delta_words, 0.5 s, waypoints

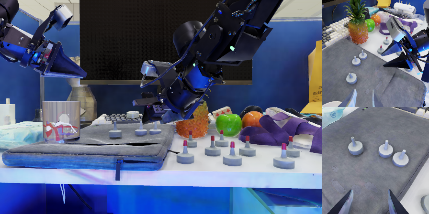R -15 47 510, -51 54 67, 80 1 60, 43. L -166 -53 476, 78 38 49, 54 -3 -84, 21. Camera 116, 0 3 100, 100 0 0

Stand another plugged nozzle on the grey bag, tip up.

R right 161 up 20 near 97 tipaway 2 cw 3 tipleft 1 open 5 L right 124 down 10 near 31 tipaway 5 cw 14 tipright 11 open 1
